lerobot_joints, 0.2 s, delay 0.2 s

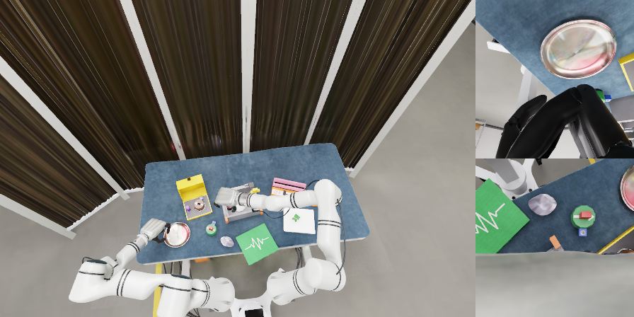R joints 81 -72 24 -100 -14 16 -71, 365 71 179, -32 13 -94, 41 91 -1, 60, tips -22 88 120, -35 137 137, -30 86 77, -42 85 60, -61 80 54. L joints -19 -54 -2 -84 116 53 -26, 290 371 101, -23 -46 -86, 90 -44 -1, 21, tips 9 94 110, 33 115 140, 31 83 84, 45 84 68, 61 80 58. Camera -95 34 1296, 55 -3 -83, -10 -99 -3
{"right_j1.pos": 81.4, "right_j2.pos": -71.7, "right_j3.pos": 24.2, "right_j4.pos": -100.2, "right_j5.pos": -13.9, "right_j6.pos": 15.7, "right_j7.pos": -71.0, "right_grip.pos": 57, "right_thumb_x.pos": -21.6, "right_thumb_y.pos": 88.2, "right_thumb_z.pos": 120.3, "right_index_x.pos": -35.3, "right_index_y.pos": 136.9, "right_index_z.pos": 136.8, "right_middle_x.pos": -30.1, "right_middle_y.pos": 86.3, "right_middle_z.pos": 77.4, "right_ring_x.pos": -42.0, "right_ring_y.pos": 85.5, "right_ring_z.pos": 59.8, "right_little_x.pos": -61.0, "right_little_y.pos": 80.4, "right_little_z.pos": 53.8, "left_j1.pos": -18.8, "left_j2.pos": -53.5, "left_j3.pos": -2.3, "left_j4.pos": -83.9, "left_j5.pos": 116.1, "left_j6.pos": 52.9, "left_j7.pos": -25.7, "left_grip.pos": 21, "left_thumb_x.pos": 8.9, "left_thumb_y.pos": 94.1, "left_thumb_z.pos": 109.6, "left_index_x.pos": 32.9, "left_index_y.pos": 114.8, "left_index_z.pos": 139.9, "left_middle_x.pos": 30.7, "left_middle_y.pos": 82.9, "left_middle_z.pos": 83.5, "left_ring_x.pos": 44.6, "left_ring_y.pos": 83.9, "left_ring_z.pos": 67.6, "left_little_x.pos": 60.8, "left_little_y.pos": 80.5, "left_little_z.pos": 57.6}

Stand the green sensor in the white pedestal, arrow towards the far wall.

{"right_j1.pos": 80.9, "right_j2.pos": -85.3, "right_j3.pos": 29.9, "right_j4.pos": -85.2, "right_j5.pos": -22.6, "right_j6.pos": 1.1, "right_j7.pos": -74.2, "right_grip.pos": 64, "right_thumb_x.pos": -21.5, "right_thumb_y.pos": 88.3, "right_thumb_z.pos": 120.2, "right_index_x.pos": -35.3, "right_index_y.pos": 136.1, "right_index_z.pos": 136.8, "right_middle_x.pos": -30.1, "right_middle_y.pos": 86.3, "right_middle_z.pos": 77.4, "right_ring_x.pos": -42.0, "right_ring_y.pos": 85.5, "right_ring_z.pos": 59.8, "right_little_x.pos": -61.0, "right_little_y.pos": 80.4, "right_little_z.pos": 53.8, "left_j1.pos": -18.9, "left_j2.pos": -53.5, "left_j3.pos": -2.2, "left_j4.pos": -83.9, "left_j5.pos": 116.3, "left_j6.pos": 52.9, "left_j7.pos": -25.9, "left_grip.pos": 26, "left_thumb_x.pos": 8.7, "left_thumb_y.pos": 94.3, "left_thumb_z.pos": 109.0, "left_index_x.pos": 32.9, "left_index_y.pos": 114.8, "left_index_z.pos": 139.9, "left_middle_x.pos": 30.7, "left_middle_y.pos": 82.9, "left_middle_z.pos": 83.5, "left_ring_x.pos": 44.6, "left_ring_y.pos": 83.9, "left_ring_z.pos": 67.6, "left_little_x.pos": 60.8, "left_little_y.pos": 80.5, "left_little_z.pos": 57.5}
